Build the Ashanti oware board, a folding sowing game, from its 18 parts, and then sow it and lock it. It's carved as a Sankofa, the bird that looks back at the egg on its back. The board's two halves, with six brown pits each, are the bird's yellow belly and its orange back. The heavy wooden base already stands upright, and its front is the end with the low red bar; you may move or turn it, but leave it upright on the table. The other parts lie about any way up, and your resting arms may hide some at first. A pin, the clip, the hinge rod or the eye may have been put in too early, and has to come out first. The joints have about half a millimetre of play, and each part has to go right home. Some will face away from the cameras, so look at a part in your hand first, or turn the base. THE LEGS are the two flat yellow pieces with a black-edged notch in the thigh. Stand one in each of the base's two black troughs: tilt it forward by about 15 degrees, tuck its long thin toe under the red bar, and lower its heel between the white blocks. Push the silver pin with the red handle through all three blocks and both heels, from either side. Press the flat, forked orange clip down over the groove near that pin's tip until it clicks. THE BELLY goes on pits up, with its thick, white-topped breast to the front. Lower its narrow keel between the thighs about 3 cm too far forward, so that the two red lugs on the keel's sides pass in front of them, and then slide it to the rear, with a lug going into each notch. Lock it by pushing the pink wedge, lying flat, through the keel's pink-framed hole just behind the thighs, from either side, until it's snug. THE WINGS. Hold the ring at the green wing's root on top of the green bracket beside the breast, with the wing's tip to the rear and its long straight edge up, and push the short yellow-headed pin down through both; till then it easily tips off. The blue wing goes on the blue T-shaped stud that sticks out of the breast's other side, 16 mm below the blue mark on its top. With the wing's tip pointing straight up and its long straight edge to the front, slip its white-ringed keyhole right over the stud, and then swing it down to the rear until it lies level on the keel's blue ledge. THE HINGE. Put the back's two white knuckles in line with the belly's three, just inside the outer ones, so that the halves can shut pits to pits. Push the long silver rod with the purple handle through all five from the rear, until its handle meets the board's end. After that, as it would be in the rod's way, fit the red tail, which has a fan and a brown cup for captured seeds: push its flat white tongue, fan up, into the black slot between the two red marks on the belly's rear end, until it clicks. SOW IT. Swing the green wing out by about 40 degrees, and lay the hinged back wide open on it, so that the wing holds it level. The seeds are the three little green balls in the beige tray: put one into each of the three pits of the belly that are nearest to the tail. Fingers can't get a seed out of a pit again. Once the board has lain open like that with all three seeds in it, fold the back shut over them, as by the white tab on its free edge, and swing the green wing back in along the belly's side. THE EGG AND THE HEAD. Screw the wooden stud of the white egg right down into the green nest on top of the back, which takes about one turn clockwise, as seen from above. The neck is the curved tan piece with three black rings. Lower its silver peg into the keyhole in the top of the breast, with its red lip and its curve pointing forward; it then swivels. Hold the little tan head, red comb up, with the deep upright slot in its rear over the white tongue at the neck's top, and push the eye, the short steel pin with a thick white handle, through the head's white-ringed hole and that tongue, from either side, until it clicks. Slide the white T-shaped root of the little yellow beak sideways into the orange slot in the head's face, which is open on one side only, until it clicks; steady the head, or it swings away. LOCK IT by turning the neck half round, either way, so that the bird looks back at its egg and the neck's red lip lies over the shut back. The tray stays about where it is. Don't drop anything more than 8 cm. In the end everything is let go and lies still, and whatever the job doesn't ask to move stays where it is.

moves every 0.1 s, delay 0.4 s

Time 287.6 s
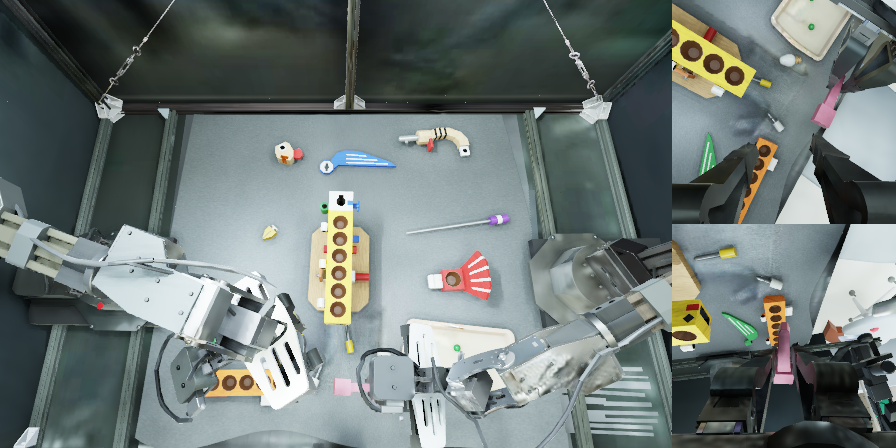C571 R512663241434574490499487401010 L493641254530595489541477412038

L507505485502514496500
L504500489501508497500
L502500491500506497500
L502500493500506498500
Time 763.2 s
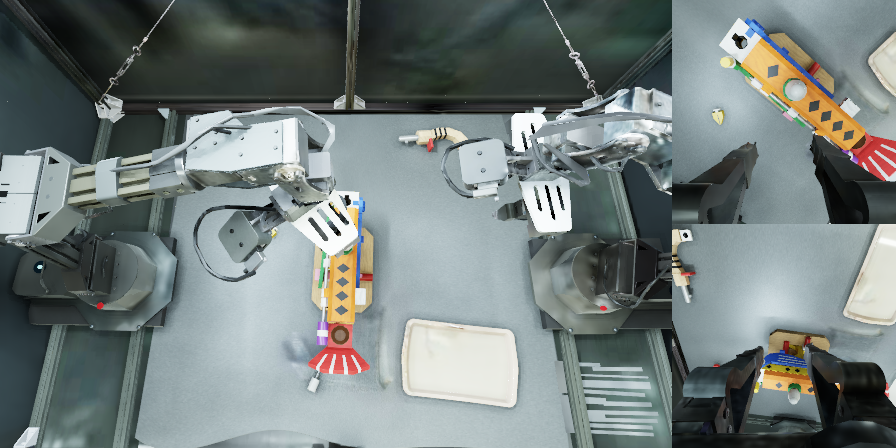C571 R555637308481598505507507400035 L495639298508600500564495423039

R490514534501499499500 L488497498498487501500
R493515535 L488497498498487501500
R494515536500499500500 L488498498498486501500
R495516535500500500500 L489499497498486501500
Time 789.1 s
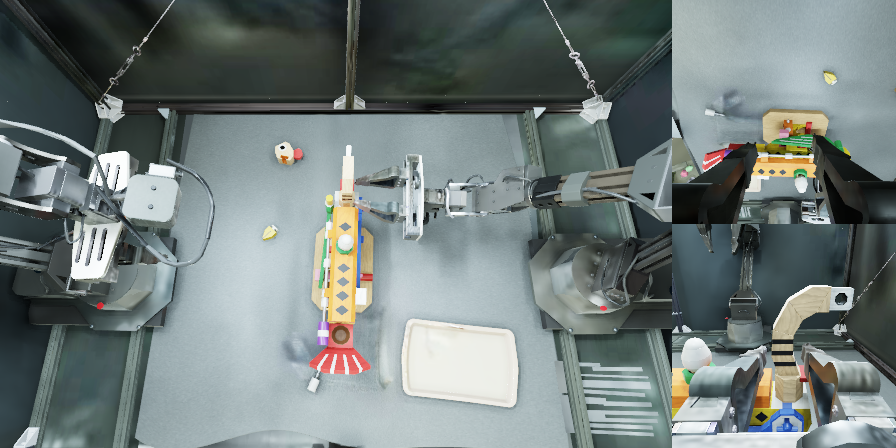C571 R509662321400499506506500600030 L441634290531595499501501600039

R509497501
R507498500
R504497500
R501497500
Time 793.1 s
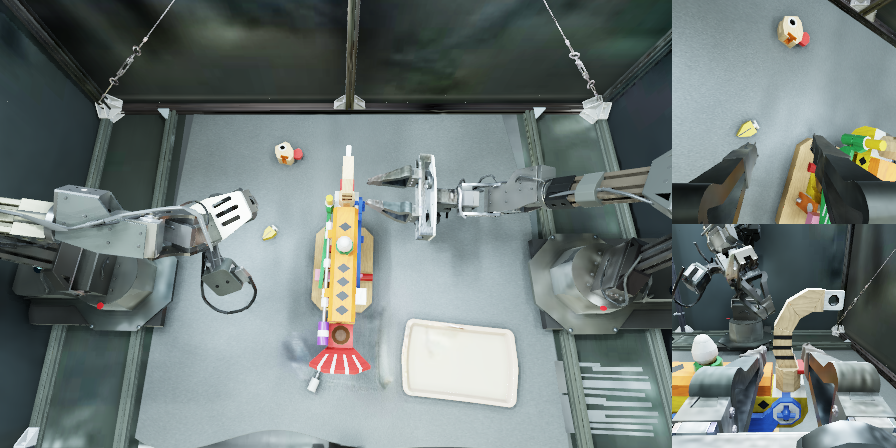C571 R514661321400498506506500600030 L460667315531583546589457518039

L503521500510520508500
L502521499509519508500
L501523499509519508500
L501523498509519509500
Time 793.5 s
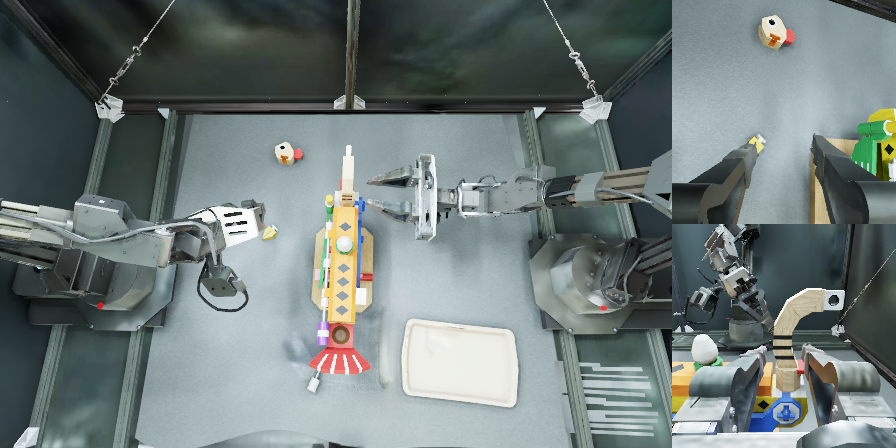C571 R514661321400498506506500600030 L462674317534580549594465493039

L499524497509519509500
L498525497508519509500
L497525496507519508500
L496525495506518508500
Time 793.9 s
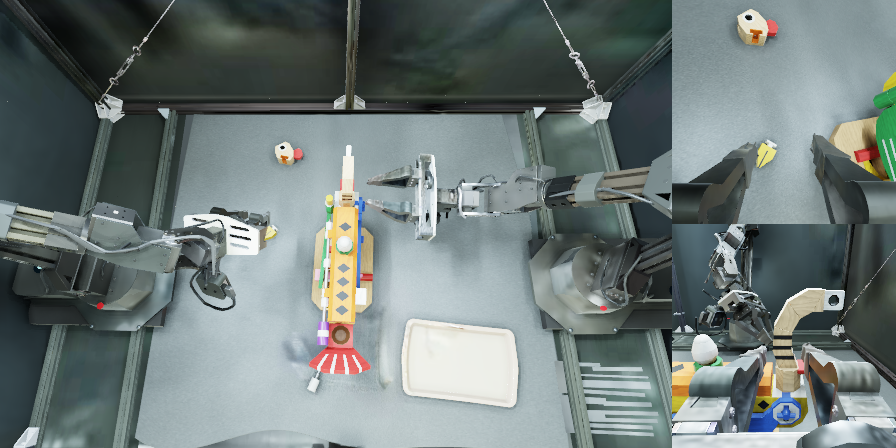C571 R514661321400498506506500600030 L463682316537579550592477468039

L495524496504515508500
L495521497503512507500
L495514499502508505500
L495512499502506504500
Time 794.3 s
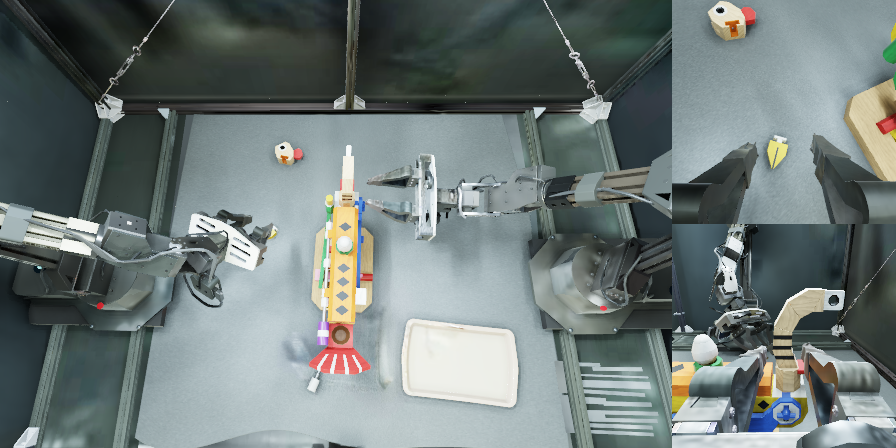C571 R514661321400498506506500600030 L463690315540579547584489446039

L495512499502505503500
L495511499501504503500
L495509500500503502500
L496509501500502502500
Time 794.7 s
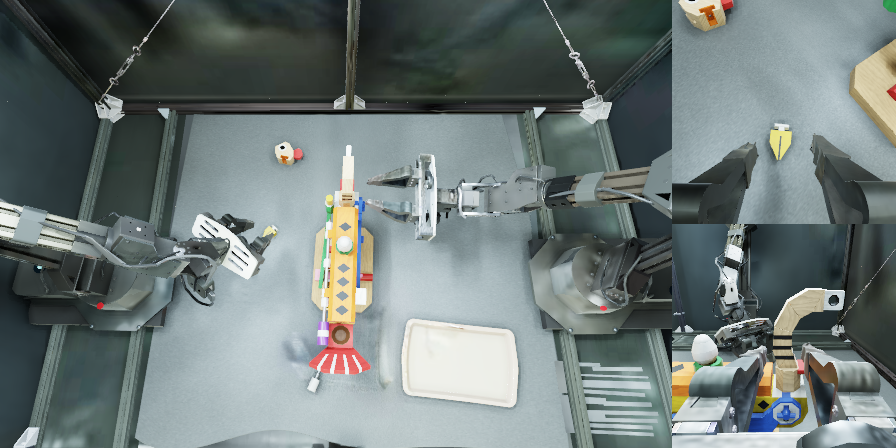C571 R514661321400498506506500600030 L462696313541580544577496436039

L496509501500502502500
L496509501
L495508501
L496504501
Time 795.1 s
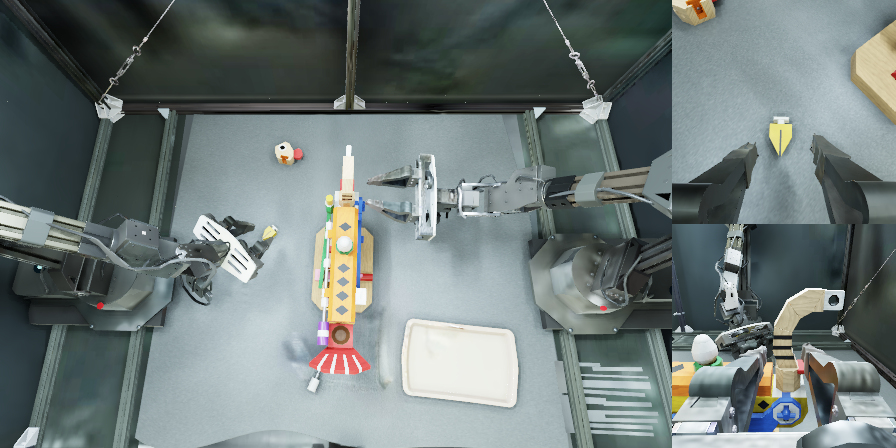C571 R514661321400498506506500600030 L462699313541581542574498432039

L496502502
L497501501
L496501502
L496501501
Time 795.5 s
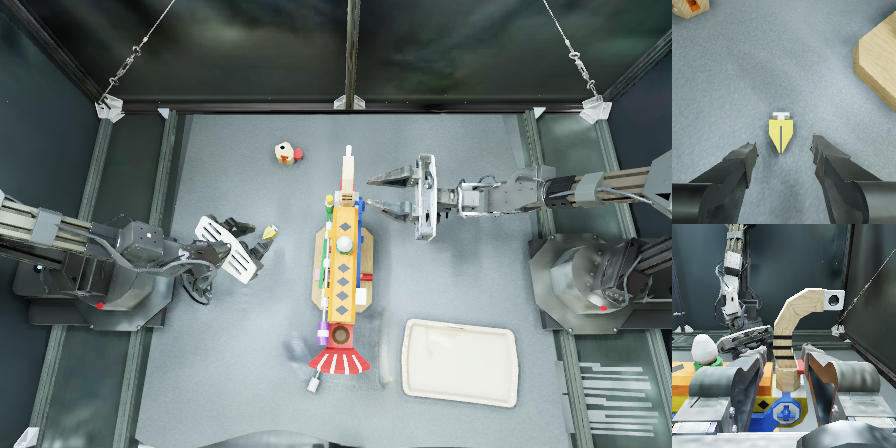C571 R514661321400498506506500600030 L461701313541581541573499431039

L497501501
hold
hold
hold
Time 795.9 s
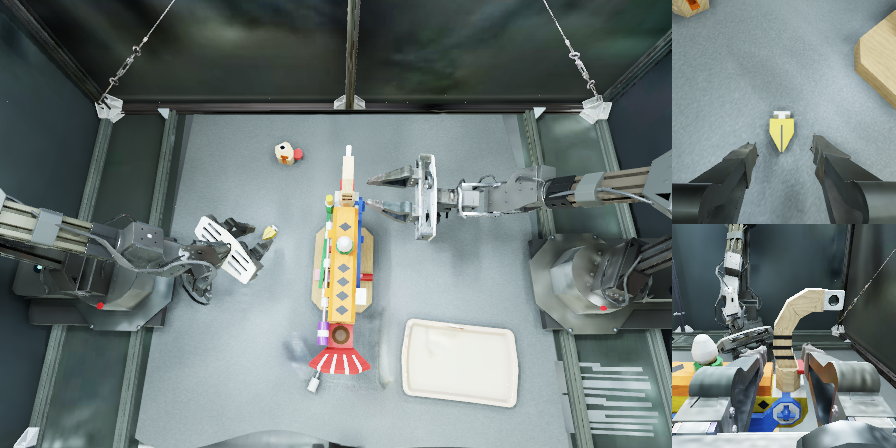C571 R514661321400498506506500600030 L461702313540582542573499431039

L502502502500501501500
L503506504
L505508505
L506510505
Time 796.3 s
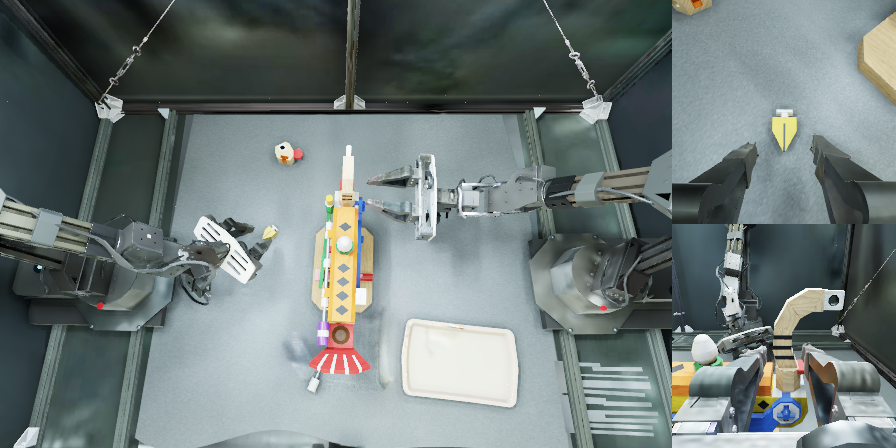C571 R514661321400498506506500600030 L460702313540582542573499432039

L507508504
L508506504
L508504503
L508504502
L508503502
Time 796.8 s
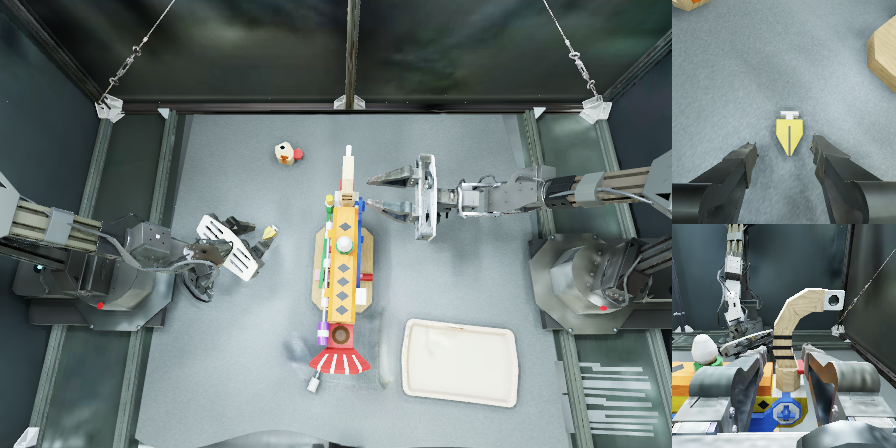C571 R514661321400498506506500600030 L461705315539582542573500432039

L508503503
L507503503
L507503503
L507501502
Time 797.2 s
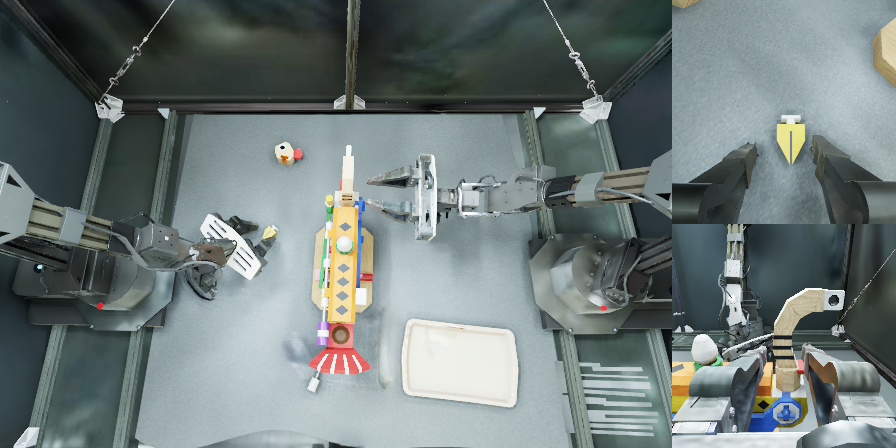C571 R514661321400498506506500600030 L462707316539582542573500431039

L505500501
L503500500
L503500500
L503500500
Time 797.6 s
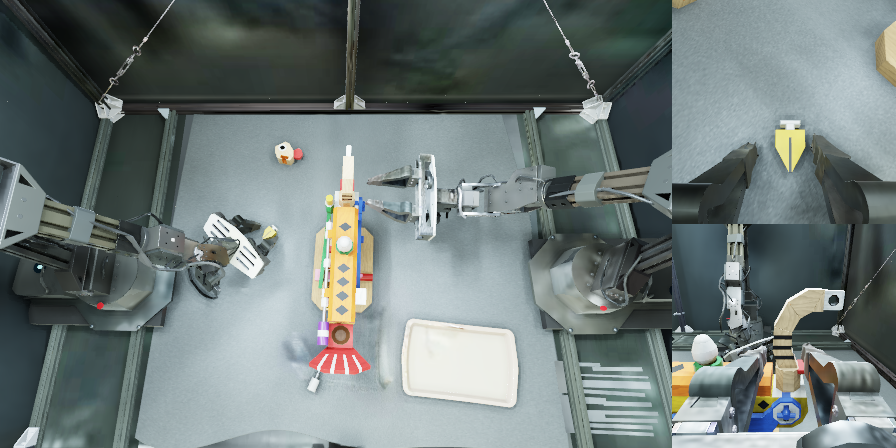C571 R514661321400498506506500600030 L463709317540582542572500431039

L503500500
L502500499
hold
hold
hold
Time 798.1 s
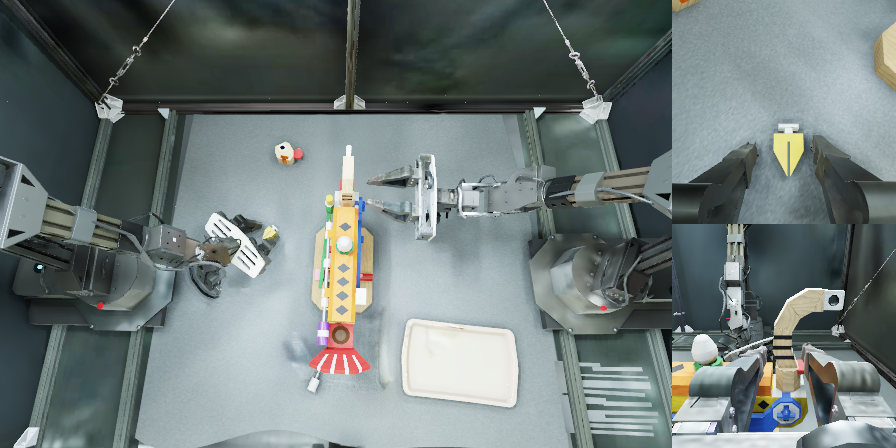C571 R514661321400498506506500600030 L464709317540582542572500431039

L501500500500500500461
L501500500500500500461
L500500500500500500474
L500500500500500500480
L500500500500500500480
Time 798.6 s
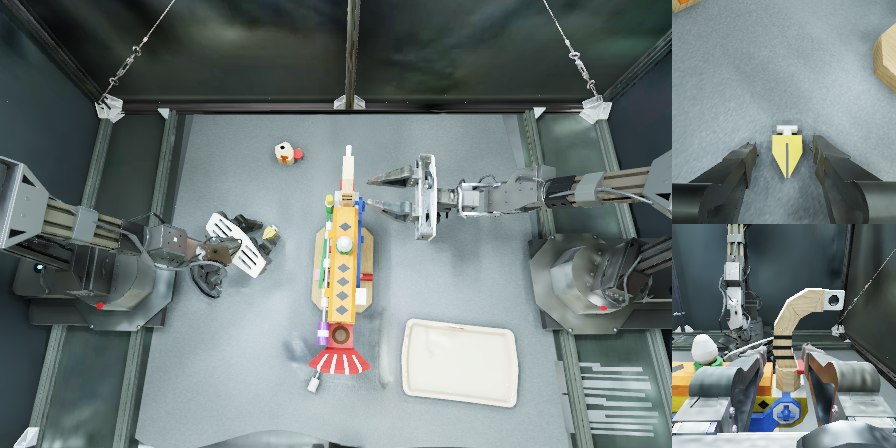C571 R514661321400498506506500600030 L464708317540582542572500431024

L500500499500500500480
L500497500
L500494499
L500490500
L501487500
L503484500
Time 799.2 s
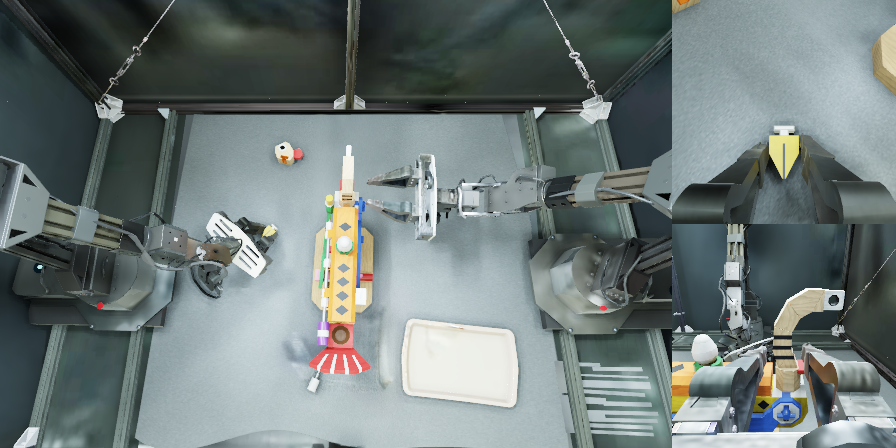C571 R514661321400498506506500600030 L464708317539582542573500431021

L502484501
L502484500
L502485500
L503489500
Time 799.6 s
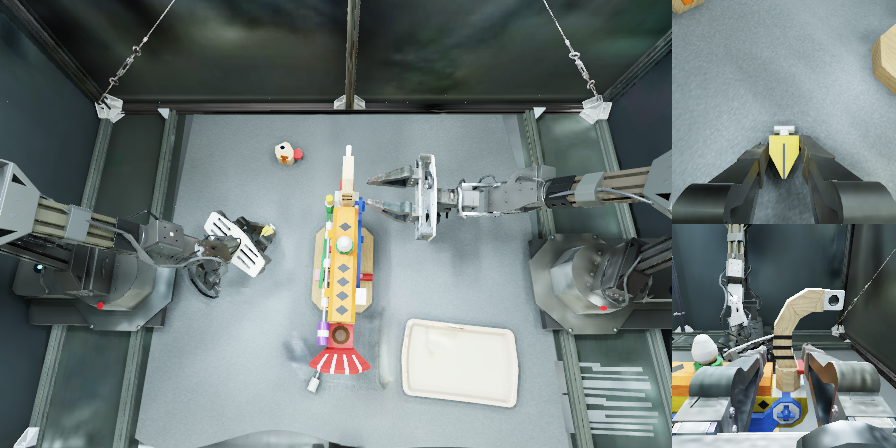C571 R514661321400498506506500600030 L463706317538583541573501431021

L503492500
L503495500
L503495500
L503495500
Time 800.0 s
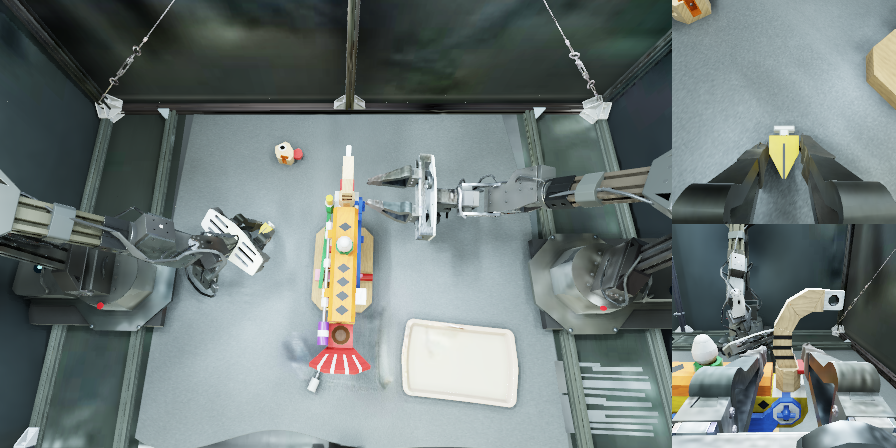C571 R514661321400498506506500600030 L463703317538583541573500432021

L503495500
L502497500
hold
hold
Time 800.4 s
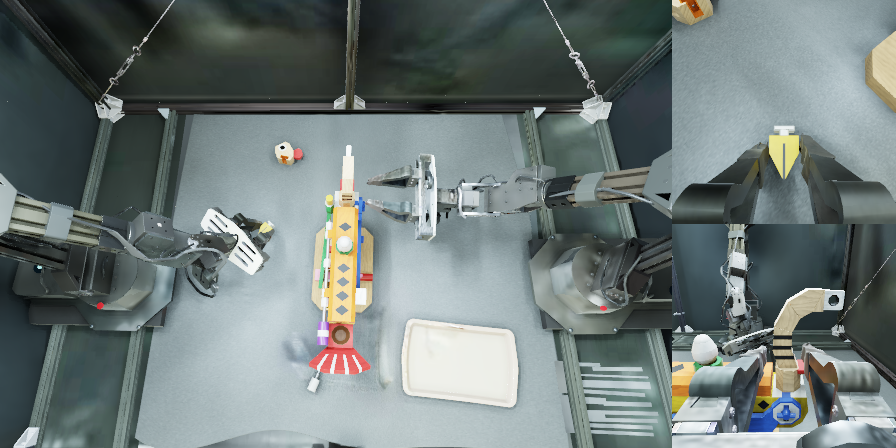C571 R514661321400498506506500600030 L463702317538582542573500432021

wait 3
L501494502
L503487505501499499490
L505480513501494499490
L506477520501491499490
L508478529500487499490
